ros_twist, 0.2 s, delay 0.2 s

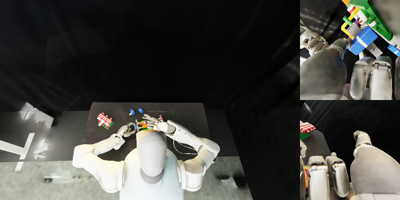R 445 48 260, 33 93 19, -14 -15 98, 66, tips -46 -57 206, -42 -133 205, -18 -76 102, 2 -77 94, 20 -85 82. L 422 131 89, 18 -92 -33, 98 20 -1, 26, tips -46 82 195, -45 117 196, -20 77 100, 0 79 94, 18 86 83. Camera -91 25 1366, 54 -2 -84, -2 -100 1

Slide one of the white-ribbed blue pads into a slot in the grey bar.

right_twist: {linear: {x: 0.000, y: 0.000, z: 0.000}, angular: {x: 0.00, y: 0.00, z: 0.00}}
right_gripper: {position: 0.068}
right_thumb: {thumb_x: 0.000, thumb_y: 0.000, thumb_z: 0.000}
right_index: {index_x: 0.000, index_y: 0.000, index_z: 0.000}
right_middle: {middle_x: 0.000, middle_y: 0.000, middle_z: 0.000}
right_ring: {ring_x: 0.000, ring_y: 0.000, ring_z: 0.000}
right_little: {little_x: 0.000, little_y: 0.000, little_z: 0.000}
left_twist: {linear: {x: -0.003, y: 0.003, z: -0.004}, angular: {x: 0.00, y: 0.00, z: 0.00}}
left_gripper: {position: 0.000}
left_thumb: {thumb_x: 0.000, thumb_y: 0.000, thumb_z: 0.000}
left_index: {index_x: 0.000, index_y: 0.000, index_z: 0.000}
left_middle: {middle_x: 0.000, middle_y: 0.000, middle_z: 0.000}
left_ring: {ring_x: 0.000, ring_y: 0.000, ring_z: 0.000}
left_little: {little_x: 0.000, little_y: 0.000, little_z: 0.000}
